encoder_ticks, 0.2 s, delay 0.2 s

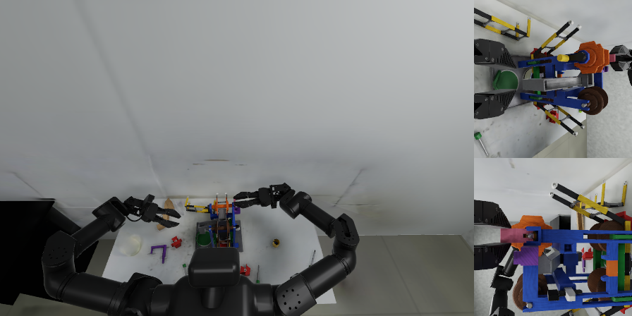R joints -99 -67 110 -100 101 8 -54, 437 -85 315, -4 98 -17, -100 -4 -1, 23. L joints 34 107 15 -102 65 -13 -62, 382 225 216, -3 -82 -57, -100 4 0, 34. Camera -91 -56 1232, 67 -3 -74, -2 -100 2
919,1282,3299,910,3199,2139,1438,23,2436,3271,2215,887,2788,1900,1338,34

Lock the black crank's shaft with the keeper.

931,1285,3305,915,3206,2152,1442,0,2436,3271,2215,887,2788,1900,1338,33
